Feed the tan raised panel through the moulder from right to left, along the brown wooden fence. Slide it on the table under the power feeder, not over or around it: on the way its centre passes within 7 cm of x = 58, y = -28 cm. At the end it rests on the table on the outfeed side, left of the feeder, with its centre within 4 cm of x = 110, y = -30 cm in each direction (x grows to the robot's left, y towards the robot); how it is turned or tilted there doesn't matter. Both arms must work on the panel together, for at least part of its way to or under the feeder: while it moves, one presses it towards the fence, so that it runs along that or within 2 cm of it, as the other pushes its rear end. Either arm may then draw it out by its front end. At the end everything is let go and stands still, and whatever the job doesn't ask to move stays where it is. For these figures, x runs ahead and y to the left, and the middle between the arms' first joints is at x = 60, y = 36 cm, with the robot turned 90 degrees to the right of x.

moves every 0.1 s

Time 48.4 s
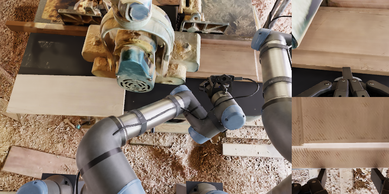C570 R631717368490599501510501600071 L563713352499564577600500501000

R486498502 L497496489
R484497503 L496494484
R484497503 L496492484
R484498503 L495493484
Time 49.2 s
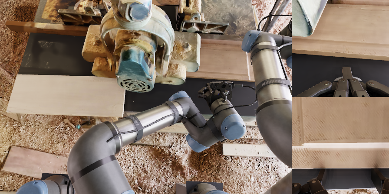C570 R621717370490599500510501600071 L560711342499564577600500501000

R483498502 L493492484
R483498502 L493493485
R483498502 L494493485
R484497502501499501500 L492493487
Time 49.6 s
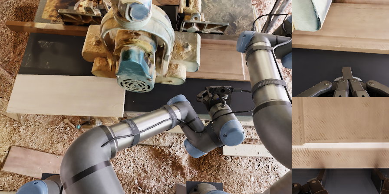C570 R615717370489599500509501600071 L558709337499564577600500501000

R484498502 L490493488499501500500
R484498502 L487492489
R483498502501499501500 L488493488
R484497502 L488493489500501500500
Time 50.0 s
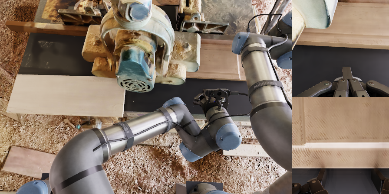C570 R610717370488599500508501600071 L554707333500565576600500500000

R484497502501498502500 L488493488
R486498502 L489493490
R486498502 L489494491500501500500
R485498502500500501500 L488494493
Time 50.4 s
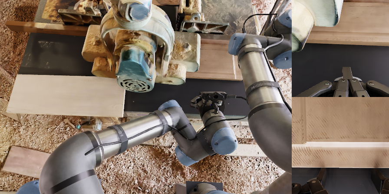C570 R605717371486599500506500600071 L550705330500565576600501499000

R484497502 L485494493499502500500
R484498502500500502500 L485493493
R484498502 L485493493499502500500
R484498502501499502500 L485493493
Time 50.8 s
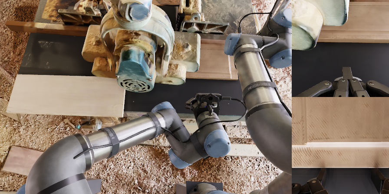C570 R600717372484599500506501600071 L545703328502566575600501497000

R485498501 L487495494
R486498502 L487495494500501499500
R485498502501500501500 L486495494500502500500
R484498502 L484493493
